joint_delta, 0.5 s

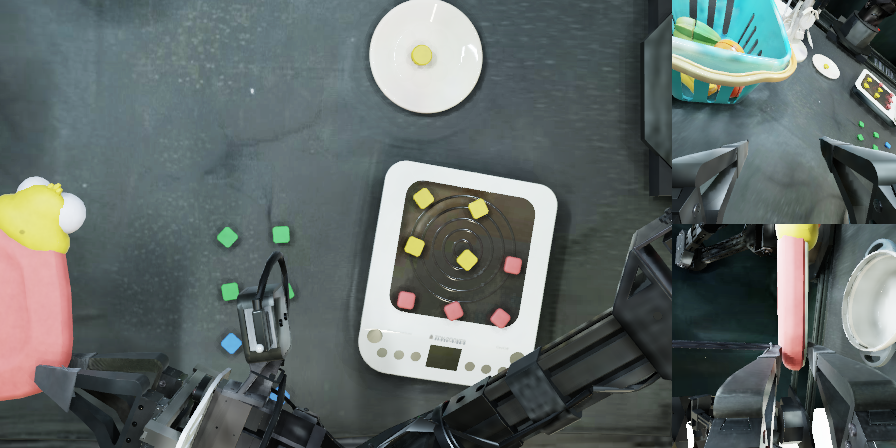R joints 38 38 -6 81 -64 22, -220 109 159, 41 90 -14, 12 -20 -97, 18. L joints 11 -47 79 5 0 -36, 45 217 121, 14 -83 -53, -79 -42 44, 62. Camera -114 -1 884, 0 -11 -99, 0 -99 11

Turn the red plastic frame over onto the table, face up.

R435325717381724472482
